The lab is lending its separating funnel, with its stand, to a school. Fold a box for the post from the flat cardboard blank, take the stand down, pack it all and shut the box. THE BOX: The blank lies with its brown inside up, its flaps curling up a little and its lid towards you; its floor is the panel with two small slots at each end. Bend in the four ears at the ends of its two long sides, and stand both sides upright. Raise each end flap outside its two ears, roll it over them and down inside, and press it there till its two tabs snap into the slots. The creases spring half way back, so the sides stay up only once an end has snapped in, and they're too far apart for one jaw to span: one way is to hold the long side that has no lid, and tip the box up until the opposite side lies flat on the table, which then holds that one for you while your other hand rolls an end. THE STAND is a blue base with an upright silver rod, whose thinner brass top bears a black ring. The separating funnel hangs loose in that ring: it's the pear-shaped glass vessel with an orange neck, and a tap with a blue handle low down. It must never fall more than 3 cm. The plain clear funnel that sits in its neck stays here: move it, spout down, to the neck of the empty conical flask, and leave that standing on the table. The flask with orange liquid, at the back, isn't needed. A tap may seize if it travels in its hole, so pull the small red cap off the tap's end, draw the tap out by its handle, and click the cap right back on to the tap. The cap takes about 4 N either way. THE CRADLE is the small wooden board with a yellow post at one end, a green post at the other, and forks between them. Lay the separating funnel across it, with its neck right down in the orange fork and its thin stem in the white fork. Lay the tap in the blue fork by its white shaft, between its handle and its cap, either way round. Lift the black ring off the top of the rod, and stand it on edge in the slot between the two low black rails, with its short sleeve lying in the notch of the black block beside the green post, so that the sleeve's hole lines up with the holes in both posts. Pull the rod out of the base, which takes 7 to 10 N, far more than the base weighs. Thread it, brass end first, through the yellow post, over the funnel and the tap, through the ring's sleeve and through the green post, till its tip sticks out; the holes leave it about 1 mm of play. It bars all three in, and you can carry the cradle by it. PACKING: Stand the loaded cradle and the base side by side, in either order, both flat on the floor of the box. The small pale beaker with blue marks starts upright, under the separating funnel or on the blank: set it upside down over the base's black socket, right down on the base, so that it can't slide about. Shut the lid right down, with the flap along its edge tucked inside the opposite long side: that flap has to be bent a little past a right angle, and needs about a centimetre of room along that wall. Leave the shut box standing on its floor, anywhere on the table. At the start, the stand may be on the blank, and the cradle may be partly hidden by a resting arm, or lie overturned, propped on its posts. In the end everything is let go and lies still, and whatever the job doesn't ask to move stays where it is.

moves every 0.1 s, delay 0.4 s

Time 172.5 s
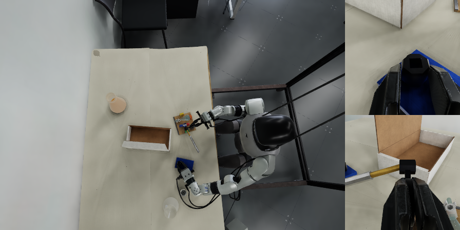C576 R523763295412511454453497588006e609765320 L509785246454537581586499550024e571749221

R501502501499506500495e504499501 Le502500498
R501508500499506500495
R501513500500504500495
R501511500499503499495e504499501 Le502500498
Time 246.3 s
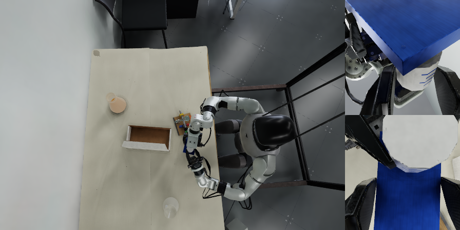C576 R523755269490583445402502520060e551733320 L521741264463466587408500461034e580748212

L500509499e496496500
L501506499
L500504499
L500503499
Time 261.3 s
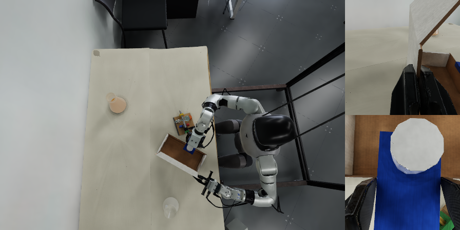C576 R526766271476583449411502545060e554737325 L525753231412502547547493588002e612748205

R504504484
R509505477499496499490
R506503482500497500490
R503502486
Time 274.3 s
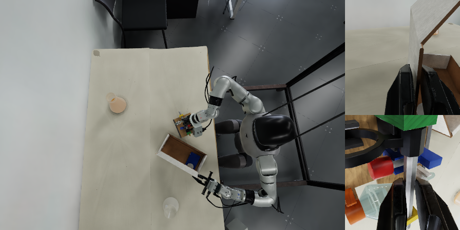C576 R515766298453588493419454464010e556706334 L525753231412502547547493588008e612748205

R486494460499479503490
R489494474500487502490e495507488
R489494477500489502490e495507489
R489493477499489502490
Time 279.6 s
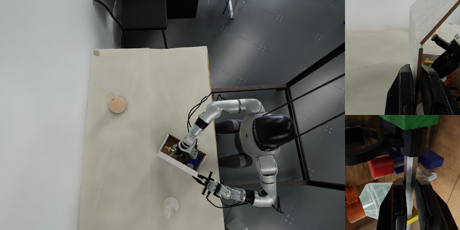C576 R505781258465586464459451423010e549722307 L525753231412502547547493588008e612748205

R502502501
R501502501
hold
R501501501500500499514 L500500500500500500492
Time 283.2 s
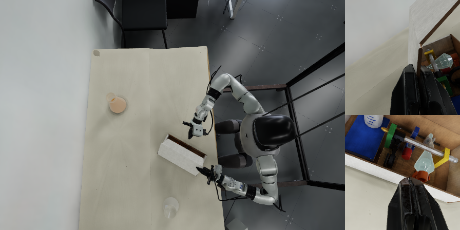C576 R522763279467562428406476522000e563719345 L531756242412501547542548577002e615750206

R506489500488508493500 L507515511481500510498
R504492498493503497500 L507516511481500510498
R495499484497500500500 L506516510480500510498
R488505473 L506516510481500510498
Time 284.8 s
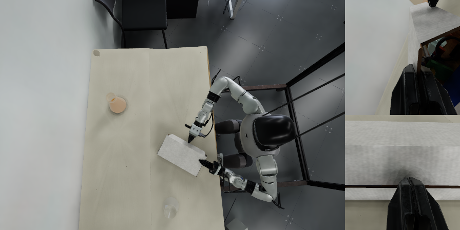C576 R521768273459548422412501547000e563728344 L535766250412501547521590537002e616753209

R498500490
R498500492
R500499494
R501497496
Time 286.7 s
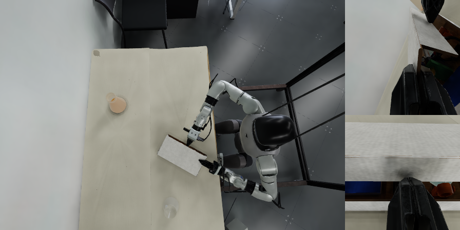C576 R519770268460549423412501547000e560731340 L535766250411501546521590537002e616753210

R500503501 L501503502497500502498
R500506502 L501506503493500504498
R500509502 L501509503490500506498
R500510503 L501509503489500507498
R500510503 L501509503489500507498
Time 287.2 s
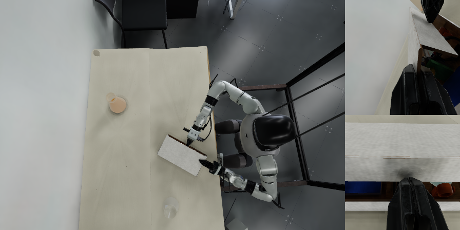C576 R519770268460549423411501546000e561732340 L535766250411501546521590537002e616753210

R500510503 L501509503489500506498
R504503510 L501505502493500504498
R507496516 L500502502496500503498
R507487513
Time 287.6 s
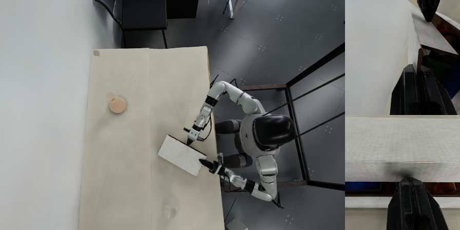C576 R520773269460548422411501546000e561733340 L536768251411501547516595528002e616754210

R504484507
R497492495502501496500 L498500499
R491500487503502496500 L498500498
R490513490503503497500 L498500498
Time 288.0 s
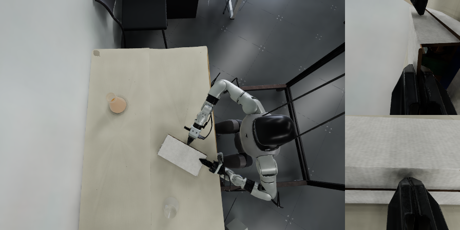C576 R521771271459546421411499546000e562732342 L537770252412501547512597520002e616754210

R492520500504504497500 L498500498
R495519506504503498500 L499500498500499500514
R498516508504502498500 L499500498500499500507
R499513508504502498500 L499498498
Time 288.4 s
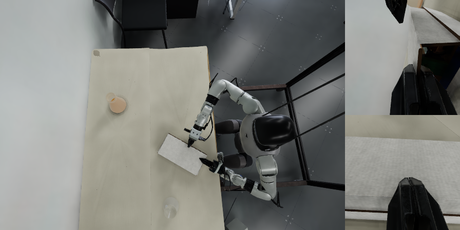C576 R520765266461545419410500544000e561730341 L537770252412501548512597520002e616754211

R500512508504502498500 L498498498
R500511508504502498500 L499498498
R500511508504502497500 L499498499
R500509506503501498500 L499498499
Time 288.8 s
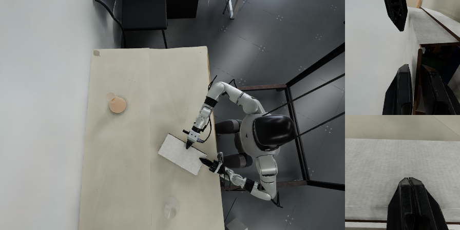C576 R518767265460545420411500545000e560732339 L537771252412502548513597519009e616754211

R500507505 L509499495
R500506504 L518499490
R500504502 L524497487
R500502502 L524494488
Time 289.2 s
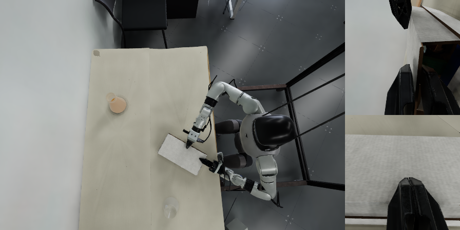C576 R518768266460546421411500546000e560732339 L537771252412502548512597519008e616754210

R500504501 L522488489501500501522
R500506500 L519484491501500501522
R500506499 L514482493501500502513
R500504498 L511484494
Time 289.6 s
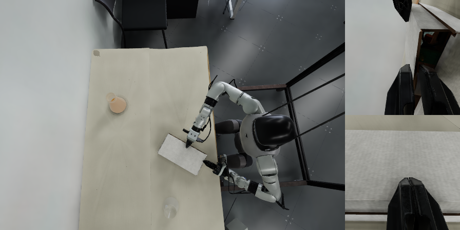C576 R518770267460548422411501546000e560732339 L543771248412503547513597519008e620750209

R500501498 L507489497
R500504498 L504493499
R500506498 L501497500
R500507498
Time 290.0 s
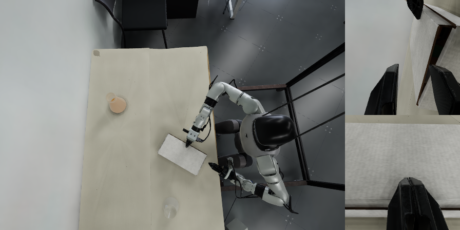C576 R518772267459549423412501547000e560733339 L549767245412502547512598518029e625743206

R500506498
R501506497
R501507498
R502507498
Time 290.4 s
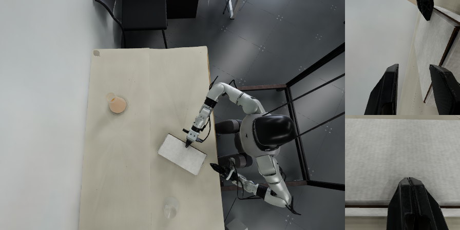C576 R518774268459549423412501547000e560734338 L550765244412500547510598519029e626741206

R502507499
R503507500
R503507500
R504507500
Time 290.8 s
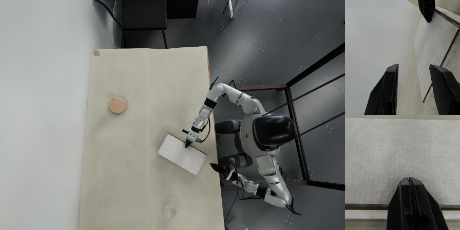C576 R518775267459547422412500547000e560735338 L550765244412501547511598519029e626741206

R504507501
R504507501
R504507501
R504507501
R505493503
R506479505
R513469516501500498530
R517460522497500500530
R518467522497499500521
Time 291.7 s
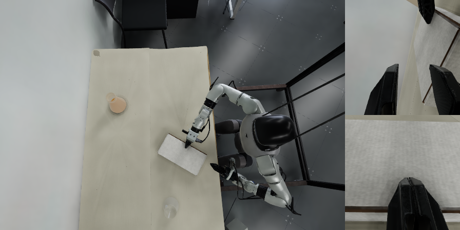C576 R517775267458546421412500547000e560736338 L551765244412501547511598519029e626741206

R516476513496498499500
R513483506496497500500
R509486506496498500500
R507487504496499501500
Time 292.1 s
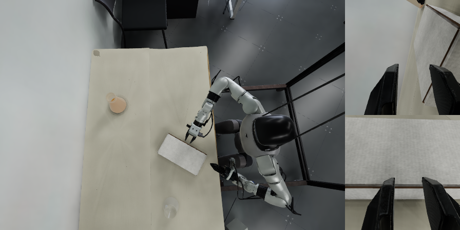C576 R520769275458551425412498548025e563728344 L551765244412501547511598519029e626741206

R505488503497499500500
R504489502497499501500
R504490502
R504490502497500501500
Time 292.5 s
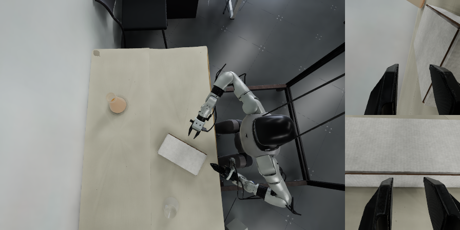C576 R525763281459550424412500547028e569723350 L551765244412501547511598519029e626741206

R504491502
R503493500
R501494498
R500495497
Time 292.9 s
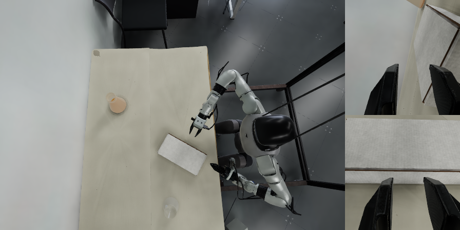C576 R526761283459550424412500547028e571721351 L551765244412501547511598519029e626741206

R500495498
R499495498
R499495498
R500496498
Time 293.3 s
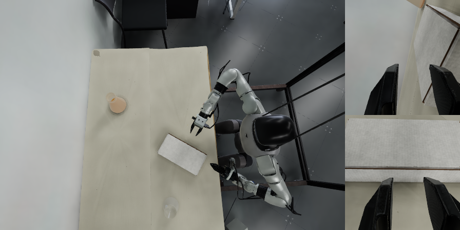C576 R527761284459550424412500547028e573719352 L551765244412501547511598519029e626741206

R500497498
hold
hold
hold
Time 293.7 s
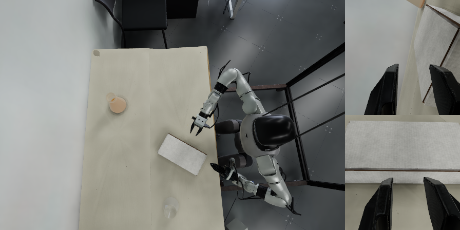C576 R527760284459549423412500547028e573719352 L551765244412501547511598519029e626741206

hold
hold
hold
hold
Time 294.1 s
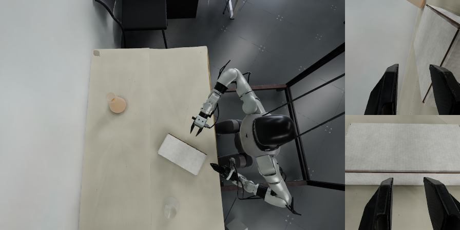C576 R527759283459548423412501547028e573719352 L551765244412501547511598519029e626741206

hold
hold
hold
hold
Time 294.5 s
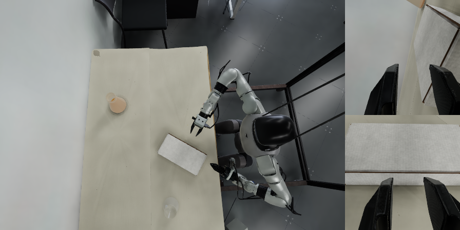C576 R527759283459548422412501547028e573719352 L551765244412501547511598519029e626741206

hold
hold
hold
hold
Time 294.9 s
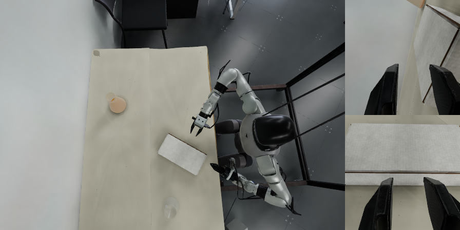C576 R527759283459548422412501547028e573719352 L551765244412501547511598519029e626741206

done
